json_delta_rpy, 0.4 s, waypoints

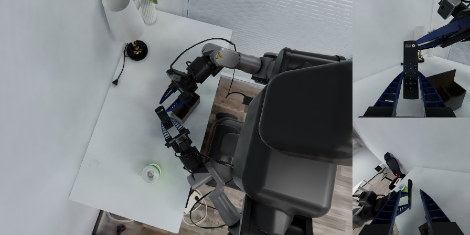R 367 -63 281, 50 82 -27, 67 -56 -49, 51. L 346 -6 213, 77 -64 -3, -64 -77 0, 40. Camera 273 94 1027, 5 -16 -99, -96 -28 0

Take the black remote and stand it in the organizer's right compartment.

{"right": {"position": {"x": 14.1, "y": 25.8, "z": -5.9}, "rotation": {"roll": 0.4, "pitch": -0.5, "yaw": 0.1}, "grip": 0.10}, "left": {"position": {"x": 0.1, "y": 0.2, "z": -0.2}, "rotation": {"roll": 0.0, "pitch": -0.1, "yaw": 0.1}, "grip": 0.00}}
